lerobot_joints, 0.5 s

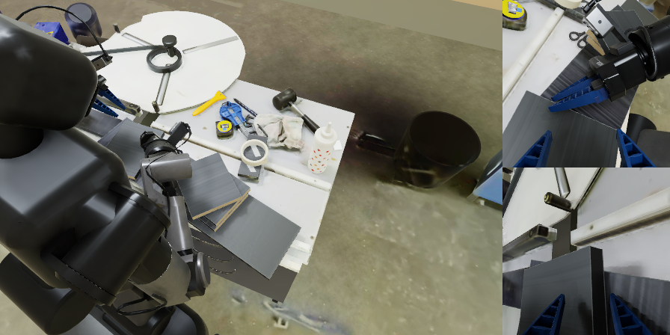R joints -11 -11 41 -115 162 -55 138, 317 136 66, 43 70 -57, 15 -68 -71, 38. L joints 1 64 12 -114 -63 -78 -57, 288 214 201, 14 -80 -59, -77 -46 44, 53. Camera -38 -477 926, 44 30 -85, 56 -83 0
{"right_j1.pos": -10.6, "right_j2.pos": -10.9, "right_j3.pos": 40.6, "right_j4.pos": -114.6, "right_j5.pos": 161.9, "right_j6.pos": -55.3, "right_j7.pos": 138.3, "right_grip.pos": 38, "left_j1.pos": 1.5, "left_j2.pos": 64.2, "left_j3.pos": 12.3, "left_j4.pos": -113.6, "left_j5.pos": -63.5, "left_j6.pos": -77.5, "left_j7.pos": -56.6, "left_grip.pos": 53}

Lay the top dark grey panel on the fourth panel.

{"right_j1.pos": -11.7, "right_j2.pos": -12.1, "right_j3.pos": 35.7, "right_j4.pos": -135.1, "right_j5.pos": 159.8, "right_j6.pos": -75.4, "right_j7.pos": 142.3, "right_grip.pos": 38, "left_j1.pos": 1.5, "left_j2.pos": 64.2, "left_j3.pos": 12.3, "left_j4.pos": -113.6, "left_j5.pos": -63.5, "left_j6.pos": -77.5, "left_j7.pos": -56.6, "left_grip.pos": 52}
